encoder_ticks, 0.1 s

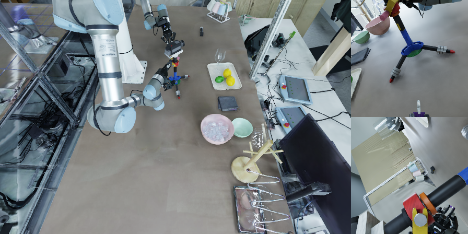R joints 20 -79 86 33 85 138, 346 -151 229, 32 95 -1, -55 18 -82, 18. L joints -20 -92 -101 -176 -92 15, 324 182 140, 28 -78 -57, -91 -3 -40, 15. Camera 439 -1150 1009, -3 58 -82, 100 6 0
2271,1153,3029,2427,3019,3619,18,1819,996,895,50,998,2224,15

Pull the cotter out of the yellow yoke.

2271,1153,3029,2427,3019,3619,0,1788,1055,977,-44,939,2071,0
